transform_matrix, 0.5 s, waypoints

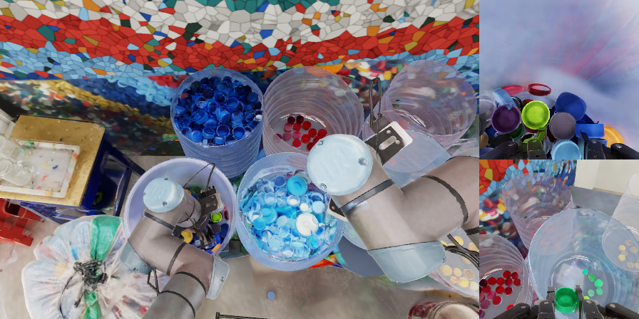R 466 -276 397, 18 -54 -82, -95 -32 0, 24. L 475 87 81, -12 -23 -97, -98 -10 15, 39. Camera 299 41 1005, 37 -9 -92, -23 -97 0
right matrix: 0.259 -0.949 0.182 0.466 -0.781 -0.316 -0.539 -0.276 0.569 -0.002 -0.822 0.397; gripper: 0.024
left matrix: 0.135 -0.983 -0.125 0.475 -0.968 -0.104 -0.226 0.087 0.210 0.151 -0.966 0.081; gripper: 0.039

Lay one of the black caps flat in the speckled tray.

right matrix: 0.259 -0.949 0.182 0.462 -0.780 -0.316 -0.540 -0.316 0.569 -0.002 -0.822 0.394; gripper: 0.000
left matrix: 0.136 -0.982 -0.128 0.476 -0.969 -0.105 -0.226 0.080 0.208 0.155 -0.966 0.077
